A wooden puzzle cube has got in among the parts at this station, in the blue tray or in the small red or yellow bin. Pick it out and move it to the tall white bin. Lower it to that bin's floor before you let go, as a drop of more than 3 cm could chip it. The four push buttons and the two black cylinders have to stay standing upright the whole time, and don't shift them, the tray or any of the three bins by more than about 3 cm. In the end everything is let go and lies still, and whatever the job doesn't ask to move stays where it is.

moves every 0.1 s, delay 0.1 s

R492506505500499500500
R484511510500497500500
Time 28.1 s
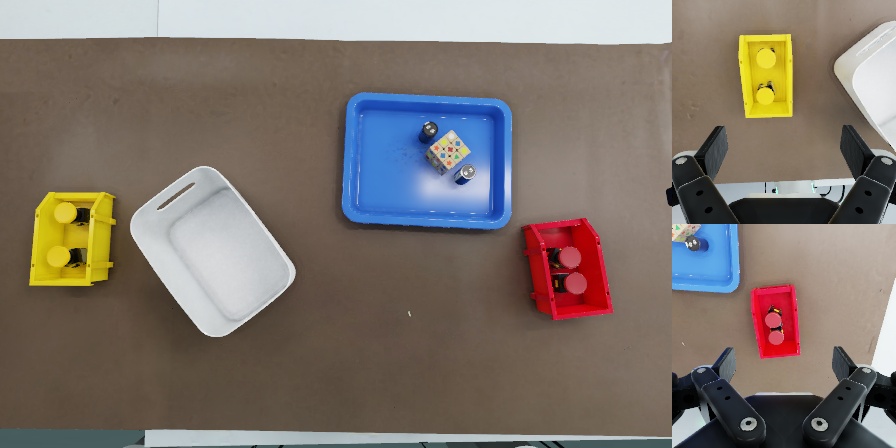C584 R613632272501600491600499502087e603580162 L382633270503600500600497498088e393579152

R466523521501493500500
R450533530501489501500
R437543538501484501500
R431548542502480502500
R429549544502477502500
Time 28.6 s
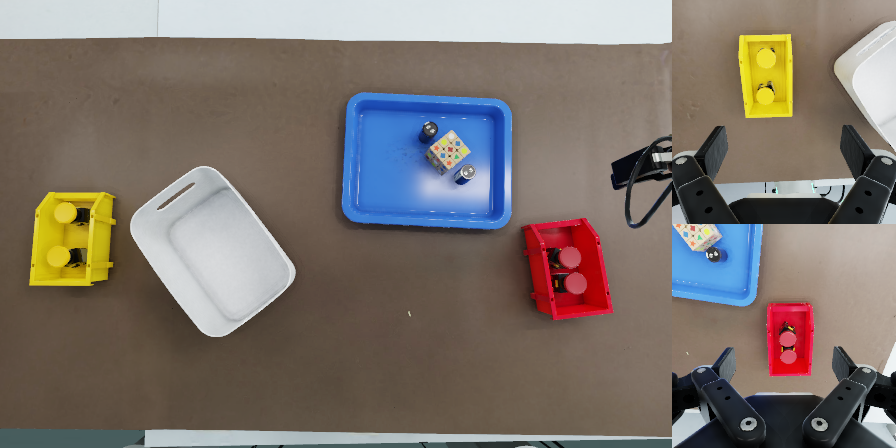C584 R599642281503600493599498513087e600582167 L382633270503600500600497498088e393579152

R430548544502475503500
R432547544502475503500
R432546546502474503500
R436551545502475503500
R439557544502476502500
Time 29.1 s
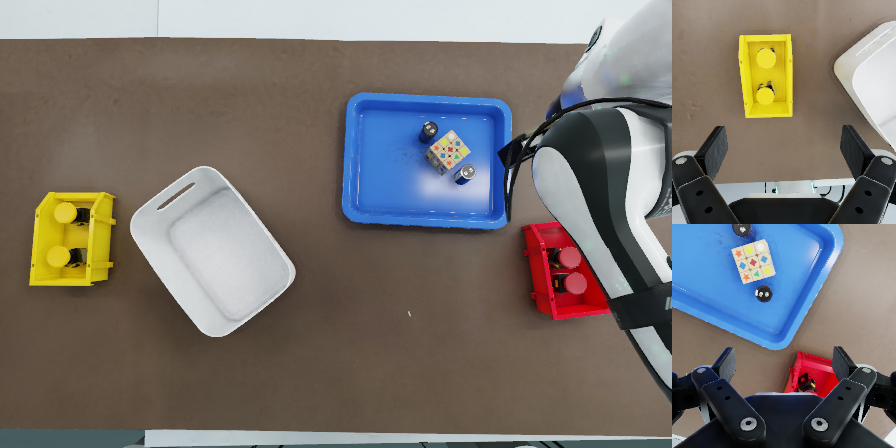C584 R572662296502600497590499543087e594588180 L382633270503600500600497498088e393579152

R451562537502480502500
R462565531502484501500
R478553521501489500500
R490539514501493500500
R497518508501496499500
